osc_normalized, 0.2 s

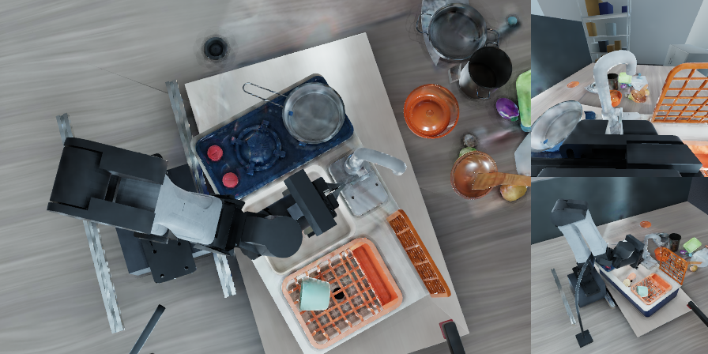R 284 -45 130, 92 24 -30, 23 -97 -5, 0. Camera 126 -181 1525, 4 13 -99, 95 -30 0

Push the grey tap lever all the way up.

[0.009, 0.005, 0.045, 0.003, 0.006, -0.001, 1.00]
